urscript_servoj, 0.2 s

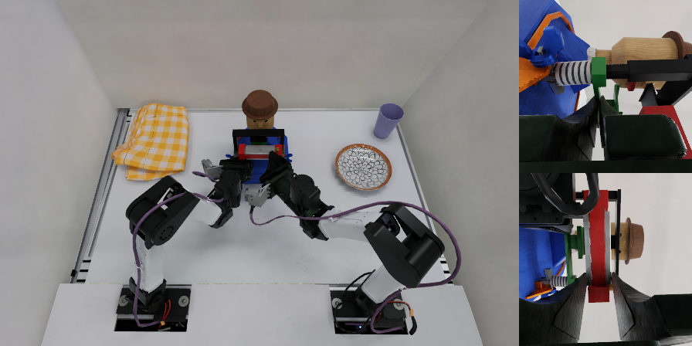R joints 43 91 37 51 5 -89, 371 -31 193, 78 62 -8, 8 2 100, 31. L joints -39 115 45 66 -34 -93, 438 38 132, 100 -8 -6, 6 0 100, 5. Camera -139 -17 935, 53 2 -85, 1 -100 -2
servoj([0.7483, 1.5949, 0.6420, 0.8873, 0.0826, -1.5557]) # right
rq_move(172) # right
servoj([-0.6809, 2.0077, 0.7924, 1.1529, -0.5949, -1.6190]) # left
rq_move(242) # left

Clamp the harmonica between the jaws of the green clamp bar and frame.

servoj([0.7597, 1.6248, 0.6412, 0.9345, 0.1099, -1.5359]) # right
rq_move(255) # right
servoj([-0.6927, 2.0242, 0.7811, 1.0873, -0.5912, -1.5984]) # left
rq_move(255) # left
